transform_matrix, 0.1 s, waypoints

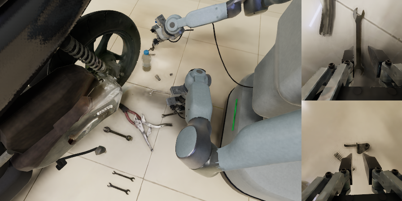R 550 -423 73, 43 -25 -87, -49 -87 0, 19. L 302 -16 36, 18 11 -98, 52 -86 0, 23. Camera 297 408 956, 14 -43 -89, -95 -31 0
right matrix: 0.755 -0.492 0.433 0.550 -0.425 -0.871 -0.248 -0.423 0.499 0.003 -0.866 0.073; gripper: 0.019
left matrix: 0.836 0.517 0.185 0.302 0.505 -0.856 0.110 -0.016 0.215 0.002 -0.977 0.036; gripper: 0.023

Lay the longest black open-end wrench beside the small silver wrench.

right matrix: 0.759 -0.485 0.434 0.550 -0.419 -0.874 -0.245 -0.423 0.498 0.004 -0.867 0.072
left matrix: 0.846 0.501 0.180 0.301 0.489 -0.865 0.109 -0.014 0.211 -0.004 -0.977 0.022; gripper: 0.024
